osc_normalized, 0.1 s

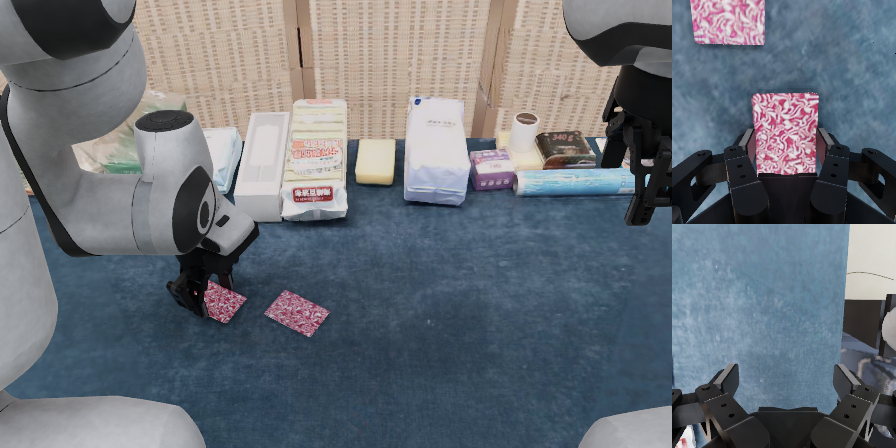R 331 -257 323, 0 -1 -100, -100 0 0, 85. L 438 254 18, 0 0 -100, -88 47 0, 53. Camera -166 14 748, 72 5 -69, 3 -100 -4

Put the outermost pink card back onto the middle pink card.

[0.000, 0.000, 0.000, 0.000, 0.000, 0.000, -1.00, -0.002, 0.001, -0.001, 0.000, -0.002, -0.010, -0.57]
